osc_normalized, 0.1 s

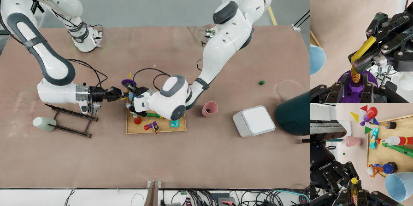R 535 -137 246, -17 87 -46, 8 -45 -89, 7. L 484 -124 237, -57 -65 -50, -9 -56 83, 27. Camera 829 28 933, -34 -2 -94, 0 100 -2

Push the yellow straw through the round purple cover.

[0.000, 0.000, 0.000, 0.000, 0.000, 0.000, 1.00, 0.016, -0.003, 0.001, 0.000, 0.000, 0.000, 1.00]
